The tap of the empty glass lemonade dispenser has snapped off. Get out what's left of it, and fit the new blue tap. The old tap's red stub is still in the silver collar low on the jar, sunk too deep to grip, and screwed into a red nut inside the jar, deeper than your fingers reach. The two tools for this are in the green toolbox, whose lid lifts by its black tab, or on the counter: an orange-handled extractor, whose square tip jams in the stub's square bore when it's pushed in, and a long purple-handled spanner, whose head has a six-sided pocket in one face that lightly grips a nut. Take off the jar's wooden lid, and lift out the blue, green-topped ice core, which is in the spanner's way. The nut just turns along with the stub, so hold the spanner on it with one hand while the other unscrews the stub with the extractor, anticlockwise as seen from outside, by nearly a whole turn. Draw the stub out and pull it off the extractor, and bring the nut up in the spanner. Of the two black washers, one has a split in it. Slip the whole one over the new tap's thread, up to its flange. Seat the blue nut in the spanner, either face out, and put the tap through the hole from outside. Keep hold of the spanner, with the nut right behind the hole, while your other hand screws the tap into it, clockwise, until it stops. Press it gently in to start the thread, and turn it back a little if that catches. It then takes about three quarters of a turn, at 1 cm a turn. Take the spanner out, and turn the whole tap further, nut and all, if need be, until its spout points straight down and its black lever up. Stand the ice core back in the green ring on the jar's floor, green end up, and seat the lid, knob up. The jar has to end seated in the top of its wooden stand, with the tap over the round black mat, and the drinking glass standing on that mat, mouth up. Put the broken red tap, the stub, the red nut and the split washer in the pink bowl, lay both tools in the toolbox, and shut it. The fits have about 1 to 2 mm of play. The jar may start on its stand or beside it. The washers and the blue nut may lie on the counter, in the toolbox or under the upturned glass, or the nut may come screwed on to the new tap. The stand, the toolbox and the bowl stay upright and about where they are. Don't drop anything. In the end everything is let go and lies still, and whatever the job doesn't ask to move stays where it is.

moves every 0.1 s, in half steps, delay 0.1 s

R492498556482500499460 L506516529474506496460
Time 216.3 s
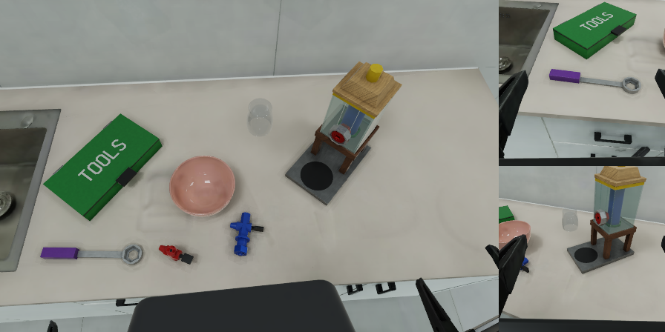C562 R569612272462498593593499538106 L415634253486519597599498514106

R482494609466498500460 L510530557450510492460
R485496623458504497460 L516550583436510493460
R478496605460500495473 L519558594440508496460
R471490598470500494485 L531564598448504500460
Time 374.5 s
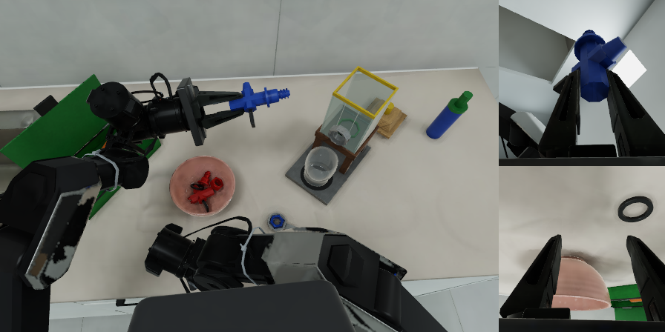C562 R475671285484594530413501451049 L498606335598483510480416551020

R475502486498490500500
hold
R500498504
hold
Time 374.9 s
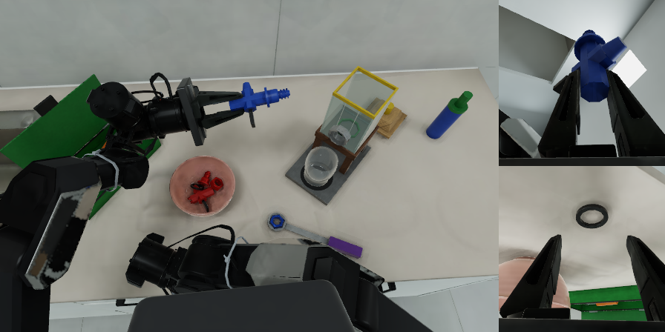C562 R472672282482594529416501446049 L498606335598483510480416551020

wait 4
R498514504
R495528508
R493544512
R495554512
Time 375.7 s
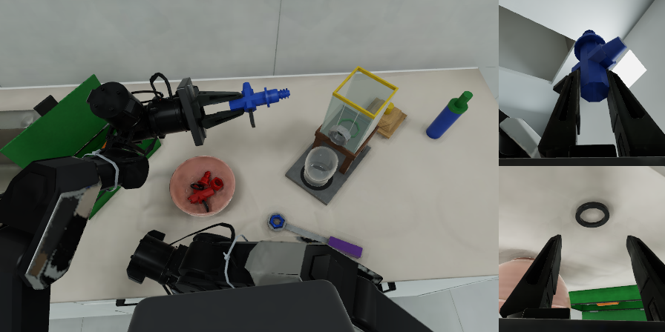C562 R471674284481594529415500447049 L498606335598483510480416551020

R495546510
R497536508
R498522504
R498514502
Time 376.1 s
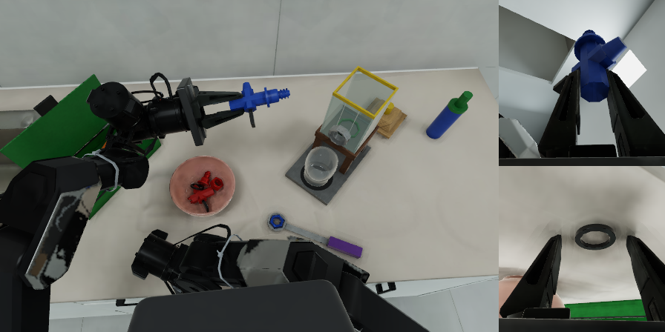C562 R470682286482594529415500447049 L498606335598483510480416551020

R498508500
R498508500
R500508500500500500471
R500508500500500500472
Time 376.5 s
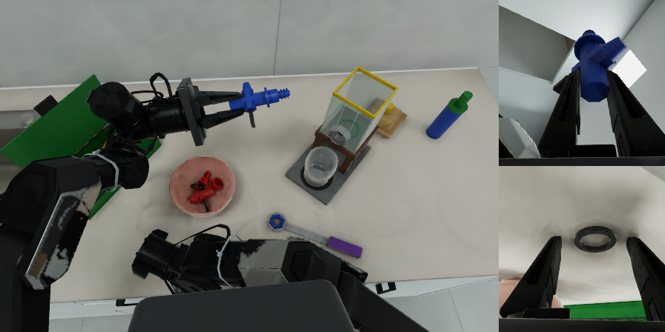C562 R470682286482594529415500447038 L498606335598483510480416551020

R500508500500500498483
R502508498500500498490
R502508498500500498490
R502506498500500498490
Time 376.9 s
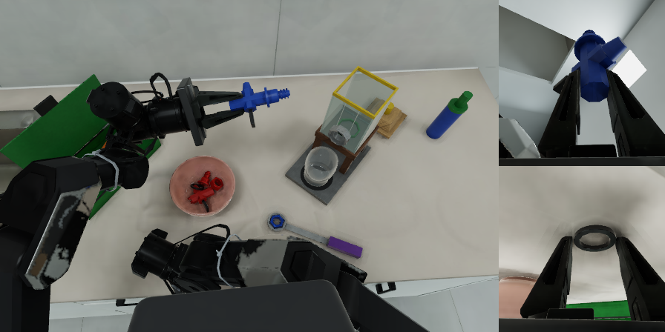C562 R469682286482594529415500447032 L498606335598483510480416551020

R502506498
R502506498
R502506498
R502506498
R504486498498500500490
R508468501498502502490
R526446504493508510490
R539428509491512517490
R563408523486518527490
